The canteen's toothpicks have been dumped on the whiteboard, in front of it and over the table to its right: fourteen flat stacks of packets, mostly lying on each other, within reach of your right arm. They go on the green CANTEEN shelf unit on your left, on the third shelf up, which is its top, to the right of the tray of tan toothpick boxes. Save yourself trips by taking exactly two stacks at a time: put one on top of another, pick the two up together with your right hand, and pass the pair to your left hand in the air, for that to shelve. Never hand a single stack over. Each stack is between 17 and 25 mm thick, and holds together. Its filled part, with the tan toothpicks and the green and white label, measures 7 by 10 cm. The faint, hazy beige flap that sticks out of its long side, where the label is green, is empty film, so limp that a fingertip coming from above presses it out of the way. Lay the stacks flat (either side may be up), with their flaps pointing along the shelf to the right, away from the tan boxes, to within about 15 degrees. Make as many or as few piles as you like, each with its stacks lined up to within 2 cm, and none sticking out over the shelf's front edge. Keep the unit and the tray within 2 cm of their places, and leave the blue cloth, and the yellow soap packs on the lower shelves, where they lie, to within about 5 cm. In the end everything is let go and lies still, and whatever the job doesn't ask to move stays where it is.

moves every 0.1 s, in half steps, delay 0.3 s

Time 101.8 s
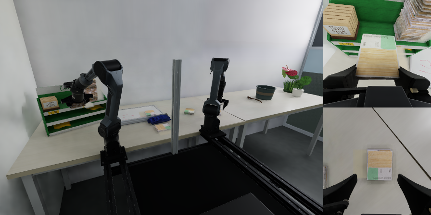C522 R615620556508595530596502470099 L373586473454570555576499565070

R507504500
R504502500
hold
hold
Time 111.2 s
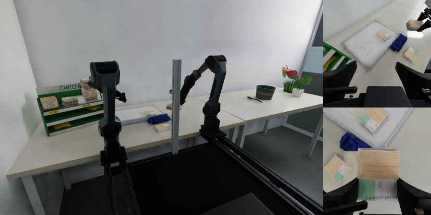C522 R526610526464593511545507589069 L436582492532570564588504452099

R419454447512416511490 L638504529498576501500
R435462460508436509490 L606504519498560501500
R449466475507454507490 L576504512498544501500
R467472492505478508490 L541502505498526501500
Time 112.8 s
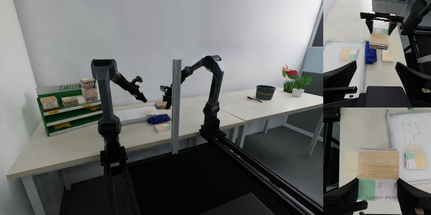C522 R506600511458589485469501595069 L472584500565571527537502407099

L529506508
L564516519498506504500
L588524532499506506500
L604536539497504507500
L605546540497504507500
L582556536
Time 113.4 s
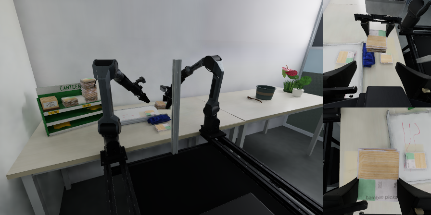C522 R506600510457589485469501595069 L479585501566572522532501405099

L559562529
L533554522501494502500
L519544519503494501500
L508526514503496501492
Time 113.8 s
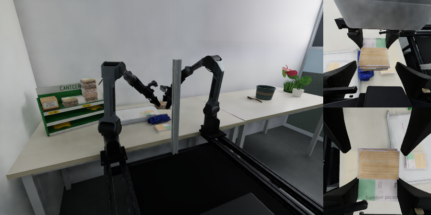C522 R506600510457589485469501595069 L495594505564575517526499404099

L501514509503496501492
L498506504503496501485
L496504505503496501485
L495506503501496502485
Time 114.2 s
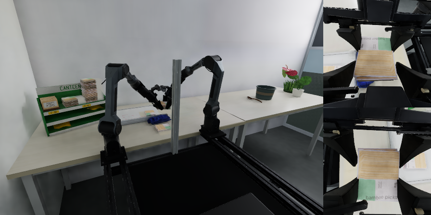C522 R506600511457589485469501595069 L499600507564575518527499404094

L495506503501496502485
L496506500501496502485
L496504498499498503485
L496504498498498501485
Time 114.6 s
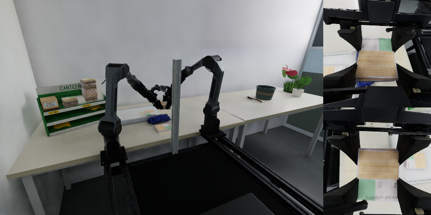C522 R506600510457589485469501595069 L500600508564574519528500404074

L496504498498500501485
L496504498499500503492
L497504499499500503492
L497504499498500501492
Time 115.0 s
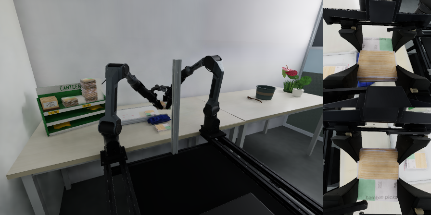C522 R506600510457589485469501595069 L500600508564574519528500404070

hold
R498500501500500500532
R500500500500500500532
R500500500500500500522
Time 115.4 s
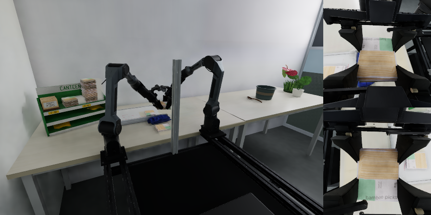C522 R506600510457589485469501595069 L500600508564574519528500404070

L503490505
L506484506
L506484506
L506484506
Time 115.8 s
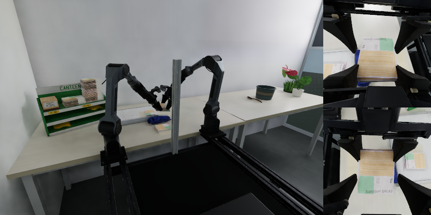C522 R506599510457589485470501595099 L498603507562576518528499404070

L494472501
L482460497
R496506505502508499500 L448434485503496498490
R491510513499516498500 L419414475502492499490
R476518529498538497500 L383424464500472500490
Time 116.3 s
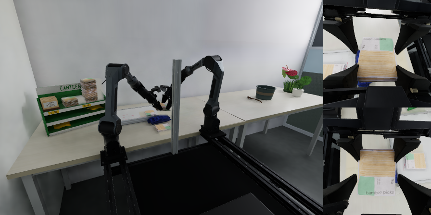C522 R506599510457589485470501595099 L498601507563575519529500404070

R465528543496554493500 L363446454500454500490
R458540557496570490500 L355462454501438497490
R453540567496580490500 L352478456501430497490
R447538571497584492500 L348490461502426499490
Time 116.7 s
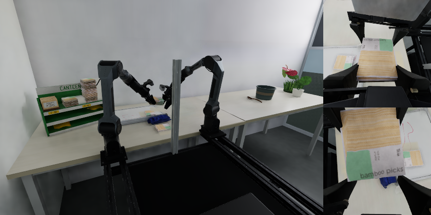C522 R503600513455589490483502598099 L484589505561575527538503407070

R446536572496586493500 L346490464503422498490
R445536570497586495500 L346490464504422500490
R445536570497586495500 L346490462504424500490
R446534569497586495500 L345490460503424501490
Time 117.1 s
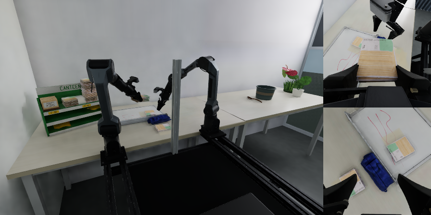C522 R496607523461592506527505596099 L460583497548573549569502428070

R446534569496586493500 L344490458503424501490
R454534562496582490500 L344490458503424501490
R461534558496576490500 L345490456503424501490
R474528542497558492500 L345490456503424501490
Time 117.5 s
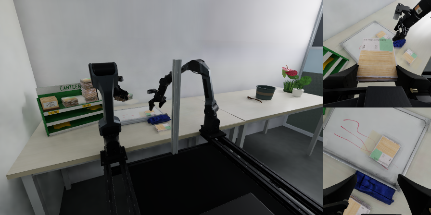C522 R487613534472593521569504572099 L434580491524571567593503464069

R483520529499542494500 L344490454503424501490
R494512513500522496500 L344488454504424500490
R499506506500508496500 L339482454506422501490
L341480458504424502490
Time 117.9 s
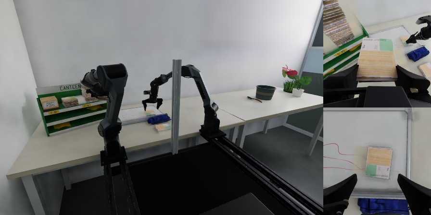C522 R480618543485595528592502539099 L410578485494569572600502506069

L346482457504426502490
L379486465502444503490
L409488475502458503490
L446492485500476504490
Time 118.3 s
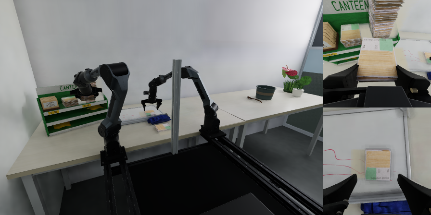C522 R480618544488595529595502533099 L386575478466568565589500546069

L469496491500488504490
L481496496499494506490
L485496498499496506490
L485496498499496506490
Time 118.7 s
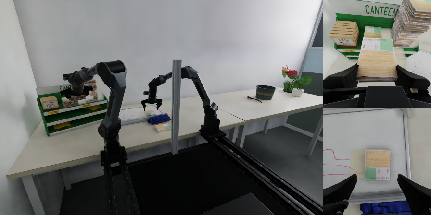C522 R480619544489595528595501533099 L373574474454567557577499564069

L485496498499496506490
L487496499
L492496498
L497498499
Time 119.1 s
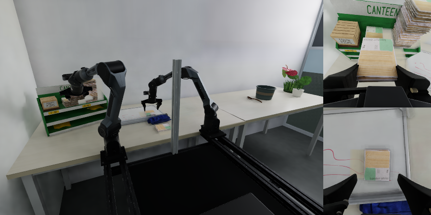C522 R480619544489595529594501533099 L372574474453567557576499565069

hold
hold
hold
hold
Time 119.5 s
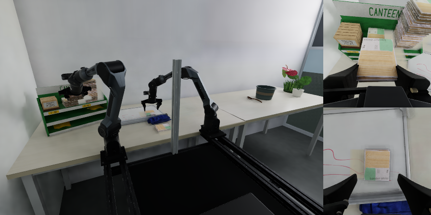C522 R480619544489595529594501533099 L371574474451567556575501566069

R497512502500502500500 L491500513
R492526505 L482502523501502502490
R491544508500504500500 L457502553504502502490
R488556507 L436502575506502506490
R490550506502504503500 L423502595509502506490
